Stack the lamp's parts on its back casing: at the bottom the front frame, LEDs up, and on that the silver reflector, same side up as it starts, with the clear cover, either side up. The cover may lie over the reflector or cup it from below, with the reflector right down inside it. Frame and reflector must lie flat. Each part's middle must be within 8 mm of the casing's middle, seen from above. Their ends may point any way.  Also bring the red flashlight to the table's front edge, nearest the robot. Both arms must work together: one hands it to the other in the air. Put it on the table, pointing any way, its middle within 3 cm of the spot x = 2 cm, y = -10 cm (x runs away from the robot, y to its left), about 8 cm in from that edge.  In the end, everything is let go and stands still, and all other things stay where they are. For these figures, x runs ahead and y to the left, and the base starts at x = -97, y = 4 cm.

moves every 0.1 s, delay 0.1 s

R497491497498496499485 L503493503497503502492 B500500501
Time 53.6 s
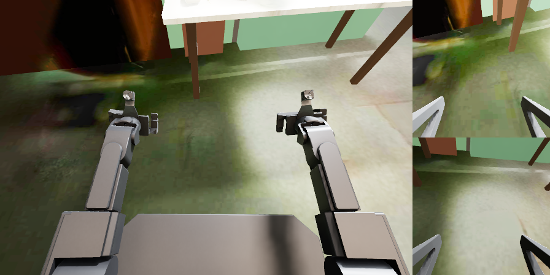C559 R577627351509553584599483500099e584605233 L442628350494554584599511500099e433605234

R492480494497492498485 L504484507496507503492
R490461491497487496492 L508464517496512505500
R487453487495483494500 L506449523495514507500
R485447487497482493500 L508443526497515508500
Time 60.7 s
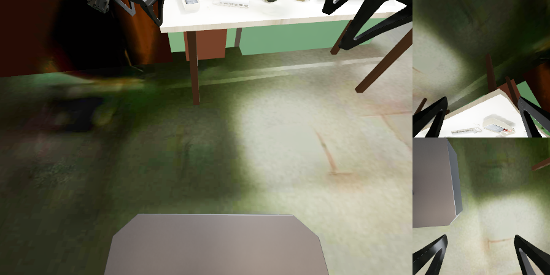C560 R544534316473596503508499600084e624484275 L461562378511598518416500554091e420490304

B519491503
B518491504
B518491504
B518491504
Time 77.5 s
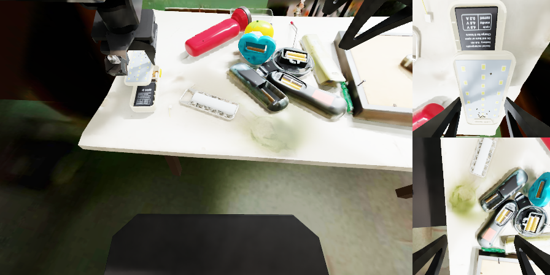C559 R543535316473596503508499600084e623485276 L462567339498598521400498495055e404496297

L502497493
L503498495
L501498498
hold
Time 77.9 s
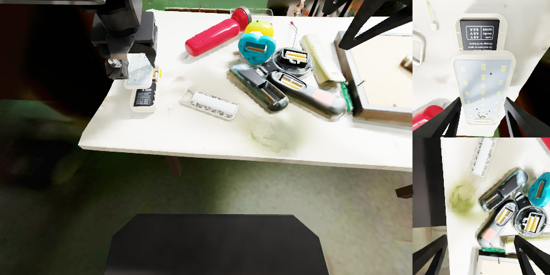C559 R543535316473596503508499600084e623485276 L462567337497598521400499494055e404497297

hold
hold
hold
hold
hold
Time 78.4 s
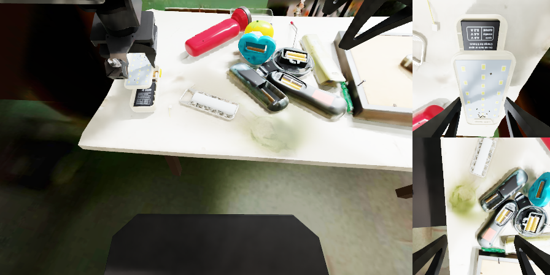C559 R543535316473596503508499600084e623485276 L462566337498598521400499494055e403497297

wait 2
L501502494
L503505487
L505512485500502500500
L504515487499503500500
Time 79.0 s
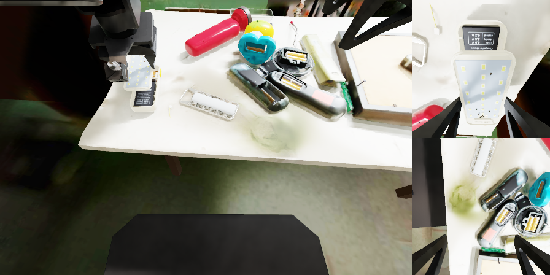C559 R543535316473596503508499600084e623485276 L463568334498598522400500494055e403499297

L502513491
L501508495
L501508497e501499500
L501508498e501498500
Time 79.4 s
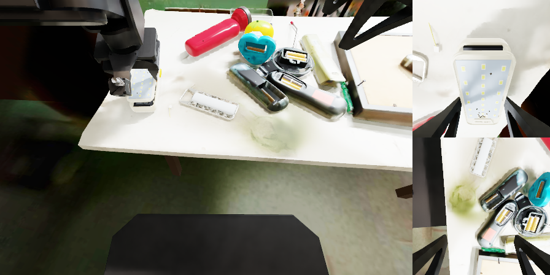C559 R543535316473596503508499600084e623485276 L464572331500598520400501495055e402502298

L497507502
L498505503
L498505503
L498507502
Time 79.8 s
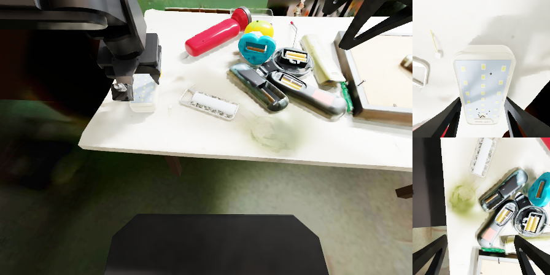C559 R543535316473596503508499600084e623485276 L464573331500598520400501495055e402502298

L498507501
L498506501e502497501
L498504502e502496501
L497502502
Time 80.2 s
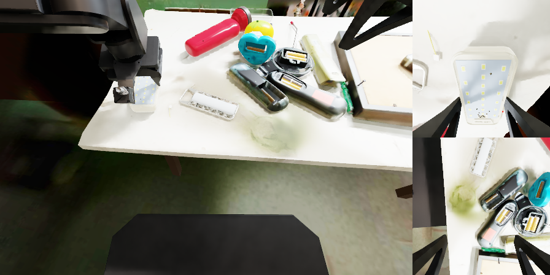C559 R543535316473596503508499600084e623485276 L464574331500598521400501496055e403503298

L497502503
L497502503
L497502503
L498502502
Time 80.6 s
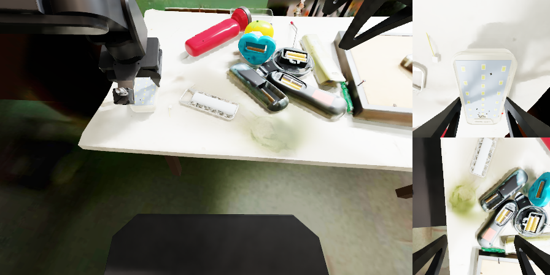C559 R543535316473596503508499600084e623485276 L464575331499598521400500495055e403502298

L499501501
hold
hold
L500501500500501500515
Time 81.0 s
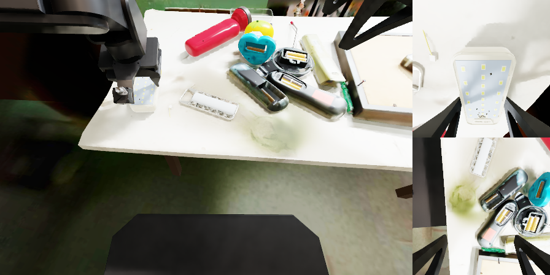C559 R543535316473596503508499600084e623485276 L463575331499598521400500495055e403502298

L500501500500500500515
L499501500500500500510
hold
L501498501
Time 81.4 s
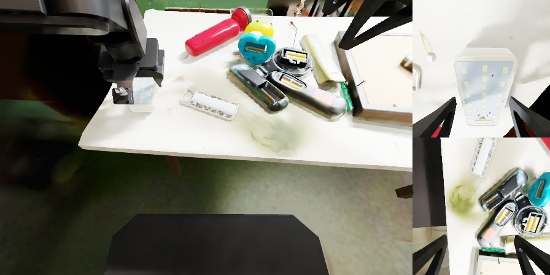C559 R543535316473596503508499600084e623485276 L463575331498598521400499495068e403502298

hold
L501494499
L501490498
L502476495500500500500
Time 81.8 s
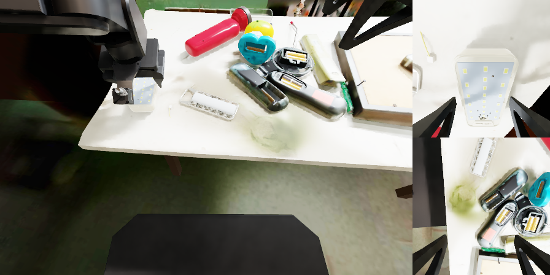C559 R543535316473596503508499600084e623485276 L463575331498598520400499495068e403501298

L504460493501499499500
L515463494502494497515
L523477492500488497515e516491508
L532495491497487496508e526485513
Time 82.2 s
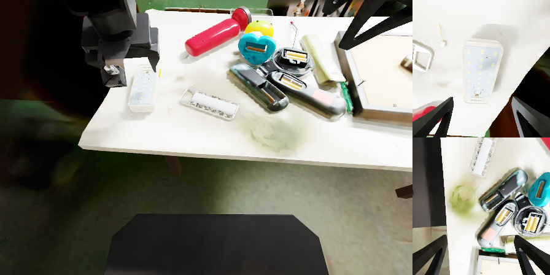C559 R543535316473596503508499600084e623485276 L466565325498599514401501483082e405495297

L524493507501483499500
L519490512501479498500
L518497512501480498500e535452500
L512498504499482502500e537452498
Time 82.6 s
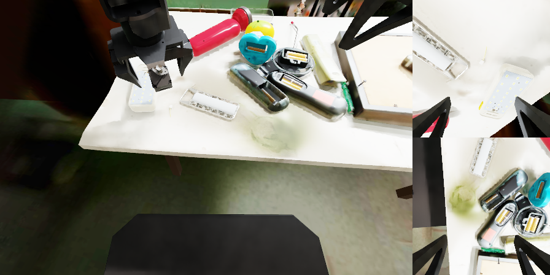C559 R543535316473596503508499600084e623485276 L477565324500599511409505458083e416488301

L514497502499483502500
L517501502499483500500
L516501500499483500500
L517499500499483500500
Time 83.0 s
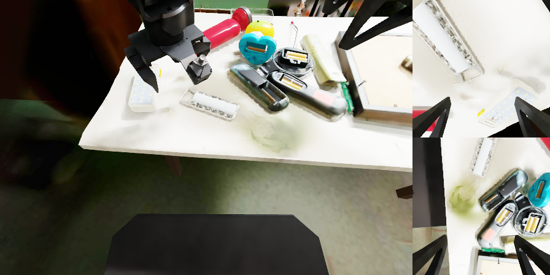C559 R543535316473596503508499600084e623485276 L483565323498600508421503439083e427477301

L517499500499484500500e514500504
L518499500499484500500e508507506
L522501498497484497500
L515505496497491498500
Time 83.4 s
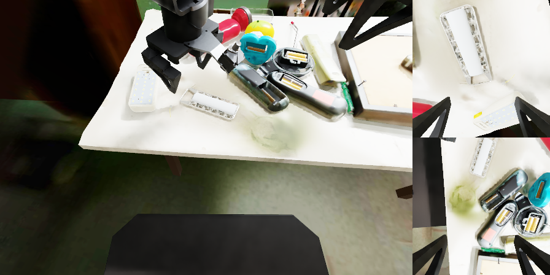C559 R543535316473596503508499600084e623485276 L491564323498600505442503419083e433475302

L511504496498493499500e500513507
L508504497498491499500e495516507
L513505494497493496500
L510502496497493498500
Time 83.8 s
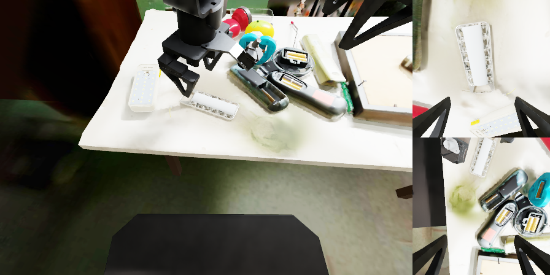C559 R543535316473596503508499600084e623485276 L495565322497600504450502414083e435477304

L508500496498496499500
L508501498499496499500e496514505
L509501497499494499500e494516506
L513504493496494496500
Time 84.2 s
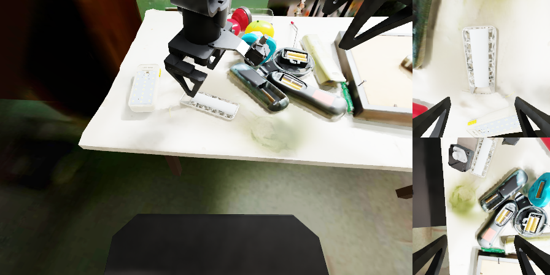C559 R543535316473596503508499600084e623485276 L498565322498600503458501409083e435479305

L505502496498496498500
L503500497
L503500496
L502500496
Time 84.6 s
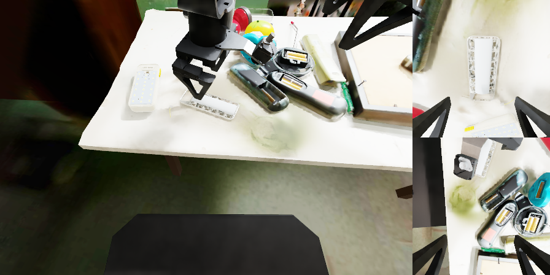C559 R543535316473596503508499600084e623485276 L499566322499600502462501408083e434481306

L502500496
L502500496
L501501496
L501501496
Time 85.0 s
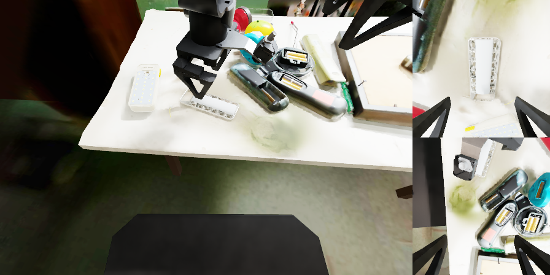C559 R543535316473596503508499600084e623485276 L499565322499600502462501408083e434482306

L500501497
hold
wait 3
L502509500499501500500
L504518500
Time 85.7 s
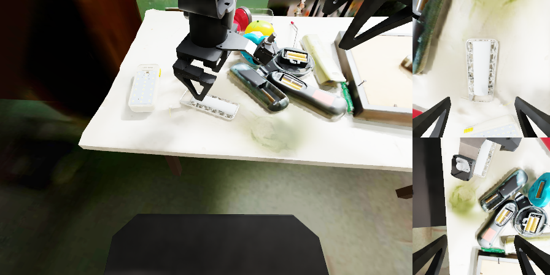C559 R543535316473596503508499600084e623485276 L499566321500600500461500408083e434483306

L504524501500501500500
L503522502e501523509
L502517502e500521507
L504510502
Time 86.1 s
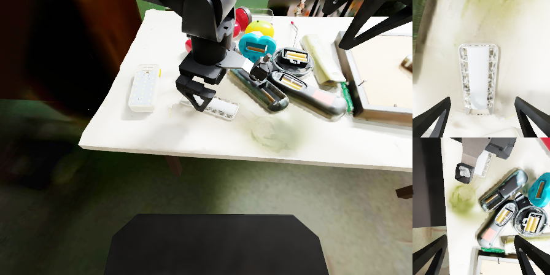C559 R543535316473596503508499600084e623485276 L500575319500600498460499408083e434489309

L501506506
L501505507
L501508506
L501509505
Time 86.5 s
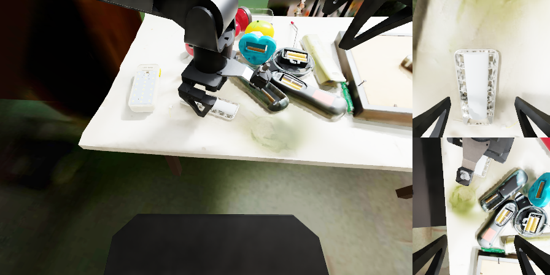C559 R543535316473596503508499600084e623485276 L500577319500600499460499409083e434493310

L500509506
L500506507e499510502
L500506507e499510502
L502505506
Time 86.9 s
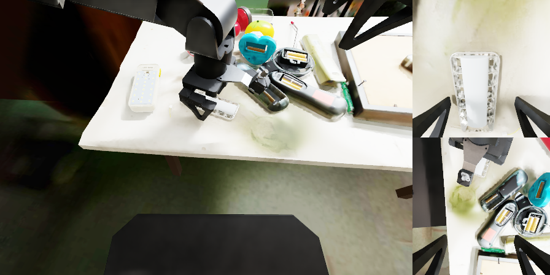C559 R543535316473596503508499600084e623485276 L501580319500600498459499409083e434495311

L499502508
L499502507
L499502507
L499502507
L499502507
L499502507
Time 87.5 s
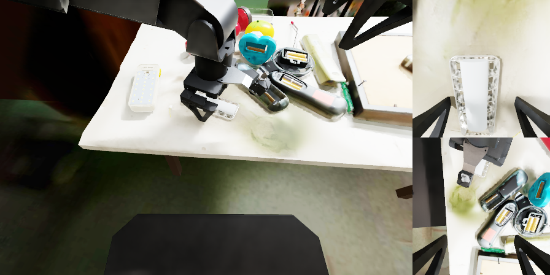C559 R543535316473596503508499600084e623485276 L501580319500600499459499409083e434496311

L499502506
L499502505
L499501503
L499501503
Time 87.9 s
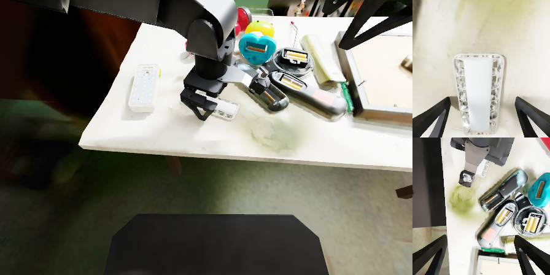C559 R543535316473596503508499600084e623485276 L501580320500600499460500409084e434497311

L500501503
L500501503
L500501503
L500501502
L500501502
L500501502
L500501502
L500501502
L500501502
L500501502
L500501502501500501494
L500501502501500501494
L500501502501500500488
L499501502500500500488
L499500501500500501488
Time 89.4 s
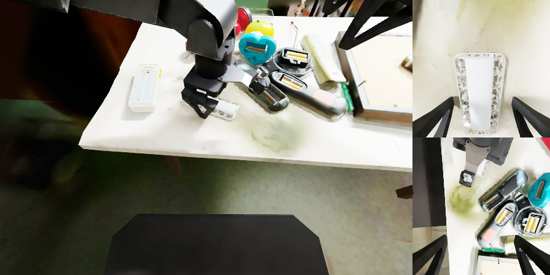C559 R543535316473596503508499600084e623485276 L501580321501600500460500408068e434497311

L499498498500501501488
L499498497500501500488
L499498494499501500488
L499498494499501500488
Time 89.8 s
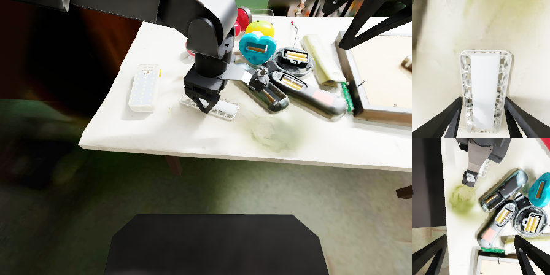C559 R543535316473596503508499600084e623485276 L501580322500600501461501408050e434497311

L499498494499501500488
L499498494499502500488
L499498494499502500488
L499498495500501501494
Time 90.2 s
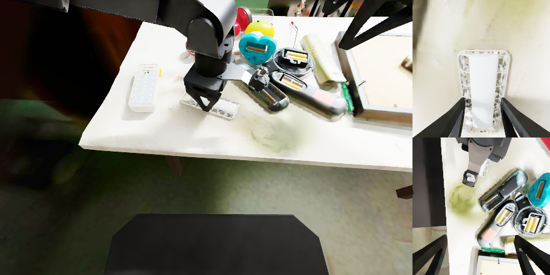C559 R543535316473596503508499600084e623485276 L500580322500600501461501408045e434497311

L500498496500501500494
L500490495499502500494
L500481497499501501504
L500465502501502500500
